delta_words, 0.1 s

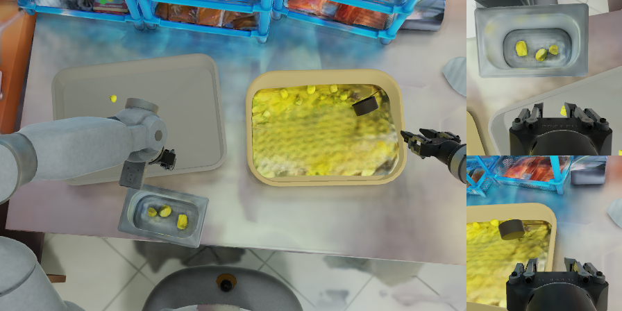R 399 1251 310, -27 81 52, 96 22 16, 46. L -163 1264 238, 2 100 -1, -97 2 23, 38. Camera 1353, 0 98 20, 100 0 0

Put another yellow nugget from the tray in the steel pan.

R right 0 tipaway 0 open 1 L left 19 down 30 away 41 cw 1 tipleft 1 open 1
